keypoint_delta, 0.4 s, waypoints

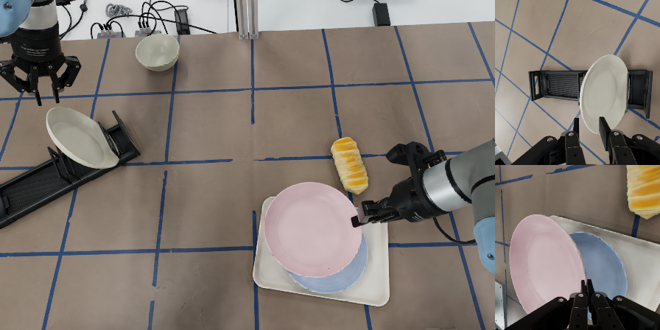R 199 654 172, -51 86 -5, 85 51 10, 4. L -438 521 405, -36 91 -23, 78 42 47, 29. Camera 785, -4 91 42, 100 4 0

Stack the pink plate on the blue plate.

R530572484505504492498499493 L486536496488496493497496497
